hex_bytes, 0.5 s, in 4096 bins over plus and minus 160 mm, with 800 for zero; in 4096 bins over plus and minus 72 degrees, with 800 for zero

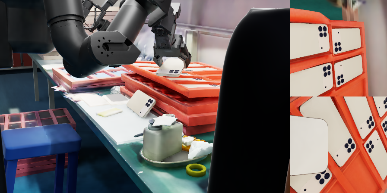R 97 207 1168, 21 73 65, 96 -1 -29, 79. L -80 170 1452, 76 61 23, 29 0 -96, 107. Camera 403, 0 26 96, 100 -1 0

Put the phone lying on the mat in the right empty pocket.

AC2CBFC205A1778AB95F8800800800800800800000
